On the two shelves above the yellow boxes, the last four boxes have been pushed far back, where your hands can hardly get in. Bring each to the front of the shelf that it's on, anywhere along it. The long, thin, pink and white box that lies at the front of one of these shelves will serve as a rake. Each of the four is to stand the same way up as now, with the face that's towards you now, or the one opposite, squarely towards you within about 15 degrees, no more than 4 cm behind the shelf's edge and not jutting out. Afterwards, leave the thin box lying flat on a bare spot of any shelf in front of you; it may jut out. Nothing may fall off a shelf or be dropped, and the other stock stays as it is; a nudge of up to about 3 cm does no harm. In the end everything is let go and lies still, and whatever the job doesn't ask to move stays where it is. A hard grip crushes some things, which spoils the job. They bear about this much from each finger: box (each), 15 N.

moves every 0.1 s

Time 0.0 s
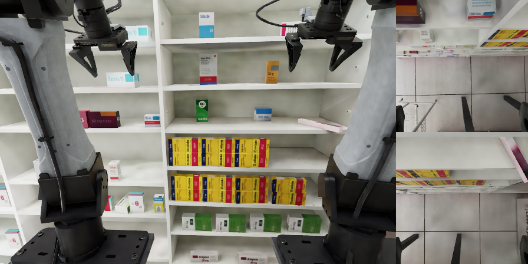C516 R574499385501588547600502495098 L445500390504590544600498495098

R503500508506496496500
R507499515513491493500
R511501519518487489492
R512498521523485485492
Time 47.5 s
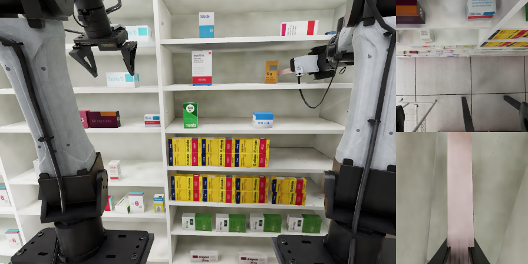C516 R600495445489512599483402510014 L445500390504590544600498495098

R477512490496471501500
R478510486497472501500
R480509483497472501500
R482509480497474502500
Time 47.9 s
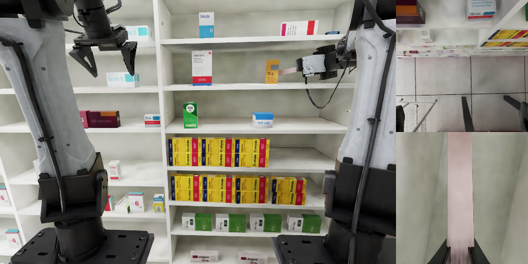C516 R598495442470513594482402507014 L445500390504590544600498495098

R483509480497475502500
R484510483497480502500
R485509485498483502500
R487509485498485502500
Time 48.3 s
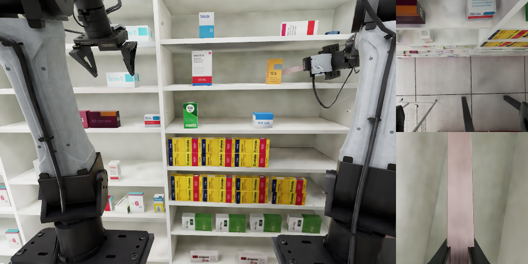C516 R596495438454512588481402504014 L445500390504590544600498495098

R490508485498486502500
R495506487498492501500
R497505489499498500500
R496505491
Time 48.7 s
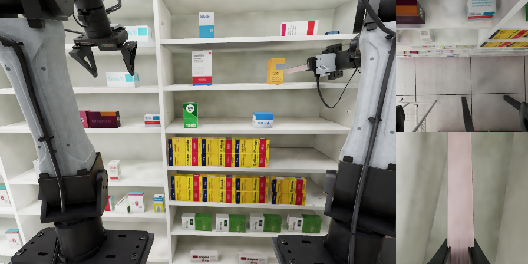C516 R596495436450512586480402502014 L445500390504590544600498495098

R495505492
R495503493
R495501493
R495501493
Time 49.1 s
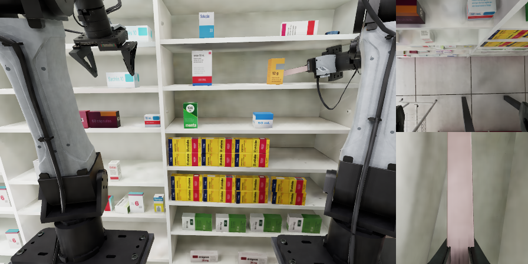C516 R597496436450513586480402503014 L445500390504590544600498495098

R494501493
R495501494
R496499495
R497500497
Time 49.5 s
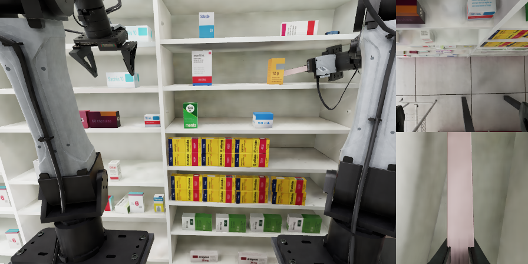C516 R596495435450513586480402503014 L445500390504590544600498495098

R498501498
R498502498
R498502499
R498501499
